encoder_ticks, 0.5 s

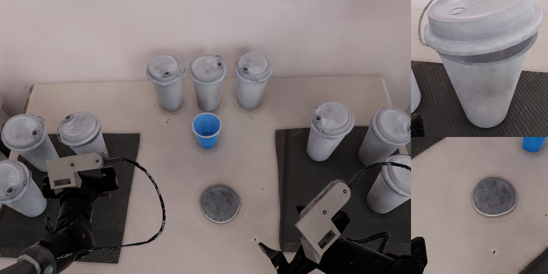R joints 40 48 -37 -1 36 -1, 196 -132 203, 56 51 -65, 67 -74 0, 93. L joints -18 86 -27 -44 -32 25, 371 264 111, 86 12 -49, 14 -99 0, 93. Camera -2 -14 848, 52 2 -86, -1 -100 -3
2506,2596,1624,2039,2457,2031,93,1847,3030,1743,1546,1679,2331,93

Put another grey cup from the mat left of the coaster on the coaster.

2506,2596,1624,2039,2457,2031,93,1886,3157,1719,1704,1569,2177,93
